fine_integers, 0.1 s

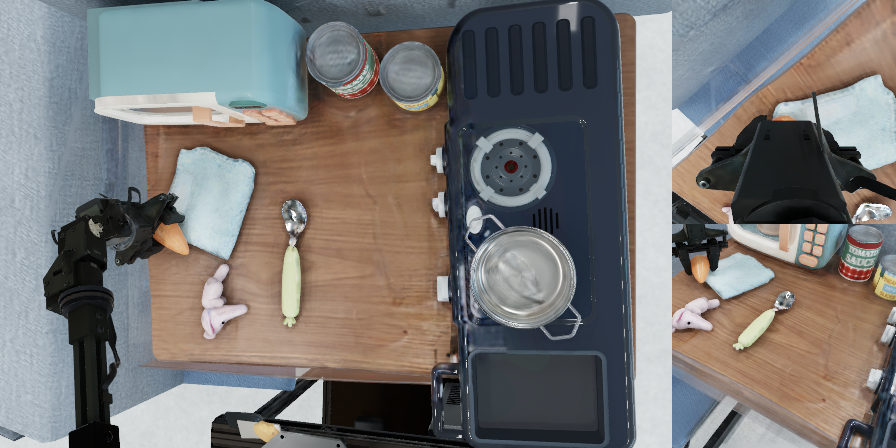R 319 185 27, 1 1 -100, 83 -56 1, 32. Camera 366 -222 750, -3 26 -97, 7 -96 -26
31889,18548,2716,-27713,-14777,-272,3217

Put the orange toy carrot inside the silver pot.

32146,18739,4717,-27695,-14765,-587,0
